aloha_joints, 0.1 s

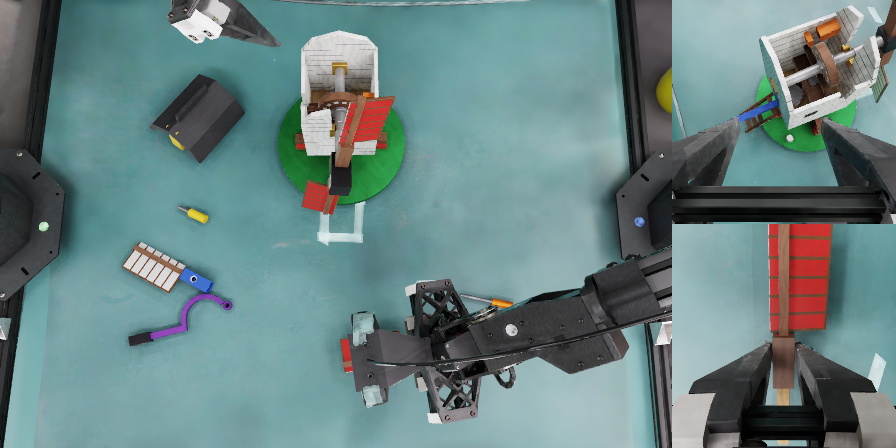R joints 24 14 27 -1 36 17, -164 -97 37, -6 24 -97, 99 16 -2, 15. L joints 42 1 13 -47 60 82, 187 60 224, -25 -66 -71, -93 36 -1, 61. Camera -165 -11 786, 22 2 -98, 1 -100 -2
[0.731, 0.022, 0.230, -0.826, 1.048, 1.425, 0.90, 0.414, 0.251, 0.463, -0.025, 0.635, 0.290, 0.23]

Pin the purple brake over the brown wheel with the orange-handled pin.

[0.731, 0.022, 0.230, -0.826, 1.048, 1.425, 0.91, 0.411, 0.291, 0.431, -0.051, 0.615, 0.342, 0.00]
